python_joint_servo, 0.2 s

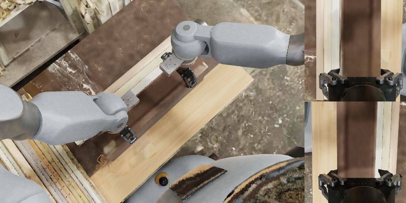R joints -34 47 -36 89 -28 -29 -66, 389 -216 144, 3 4 -100, 98 18 4, 101. L joints -18 -82 117 -91 -97 29 -10, 341 39 142, 4 -6 -100, -98 -18 -3, 102. Camera 113 60 1246, 22 -14 -97, -54 -84 0
right.servo_j([-0.599, 0.818, -0.622, 1.558, -0.496, -0.507, -1.155])
right.gripper.move(0.101)
left.servo_j([-0.312, -1.436, 2.044, -1.593, -1.684, 0.506, -0.171])
left.gripper.move(0.102)

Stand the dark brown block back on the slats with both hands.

right.servo_j([-0.609, 0.833, -0.625, 1.521, -0.497, -0.492, -1.132])
right.gripper.move(0.102)
left.servo_j([-0.288, -1.442, 2.047, -1.564, -1.670, 0.496, -0.164])
